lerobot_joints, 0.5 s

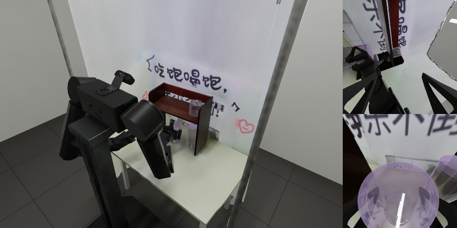R joints -16 -2 46 -65 -18 -27 3, 501 33 127, 93 23 -30, 23 -97 -2, 87. L joints -21 -12 -18 95 85 -40 3, 298 102 255, 86 -38 35, -37 0 93, 100. Camera -409 -674 1050, 64 52 -56, 63 -77 0
{"right_j1.pos": -16.3, "right_j2.pos": -1.9, "right_j3.pos": 45.7, "right_j4.pos": -65.0, "right_j5.pos": -18.4, "right_j6.pos": -27.3, "right_j7.pos": 2.9, "right_grip.pos": 87, "left_j1.pos": -21.2, "left_j2.pos": -11.9, "left_j3.pos": -18.1, "left_j4.pos": 94.5, "left_j5.pos": 84.9, "left_j6.pos": -39.6, "left_j7.pos": 2.8, "left_grip.pos": 100}

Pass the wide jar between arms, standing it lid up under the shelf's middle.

{"right_j1.pos": -22.0, "right_j2.pos": -5.3, "right_j3.pos": 44.9, "right_j4.pos": -53.6, "right_j5.pos": -20.1, "right_j6.pos": -24.9, "right_j7.pos": -0.6, "right_grip.pos": 47, "left_j1.pos": -21.2, "left_j2.pos": -11.9, "left_j3.pos": -18.1, "left_j4.pos": 94.5, "left_j5.pos": 84.9, "left_j6.pos": -39.6, "left_j7.pos": 2.8, "left_grip.pos": 100}
